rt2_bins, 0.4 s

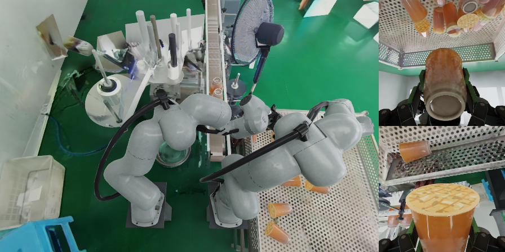R 286 -551 168, 17 62 -77, -96 27 0, 74. L 290 -526 201, -21 -76 -62, 96 -26 -1, 75. Camera -162 -27 1178, 45 1 -89, 1 -100 -1

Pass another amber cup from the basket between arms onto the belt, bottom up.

0 127 128 127 127 128 128 0 128 128 128 129 127 128 127
